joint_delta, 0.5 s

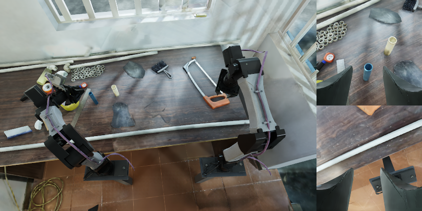R joints 7 89 105 -89 9 28, 275 -276 266, 31 -12 -94, -37 -93 0, 41. L joints 43 85 62 -16 67 33, 359 429 217, 85 -47 -25, -47 -88 6, 48. Camera -147 20 984, 46 1 -89, -3 -100 -2

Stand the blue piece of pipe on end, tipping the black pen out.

R500500500500500500501 L509493518495517506501
